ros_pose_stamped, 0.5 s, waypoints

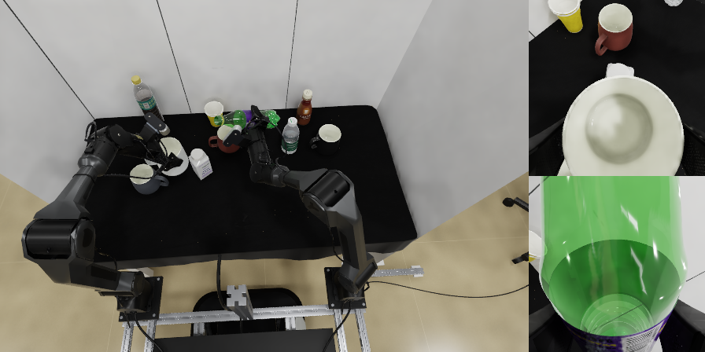R 486 -32 241, 99 17 -1, 10 -55 83, 60. L 363 214 225, 36 -37 -86, -70 -72 2, 89. Camera -132 -44 977, 47 -3 -88, -5 -100 1
right_pose: {position: {x: 0.4860, y: -0.0321, z: 0.2405}, orientation: {x: 0.596, y: 0.386, z: 0.647, w: 0.278}}
right_gripper: {position: 0.0595}
left_pose: {position: {x: 0.3626, y: 0.2142, z: 0.2249}, orientation: {x: 0.894, y: -0.359, z: 0.244, w: 0.109}}
left_gripper: {position: 0.0889}

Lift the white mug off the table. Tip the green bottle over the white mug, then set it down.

right_pose: {position: {x: 0.4522, y: -0.0149, z: 0.2618}, orientation: {x: 0.405, y: 0.522, z: 0.616, w: 0.429}}
right_gripper: {position: 0.0184}
left_pose: {position: {x: 0.3335, y: 0.1537, z: 0.2108}, orientation: {x: 0.890, y: -0.367, z: 0.247, w: 0.107}}
left_gripper: {position: 0.0483}
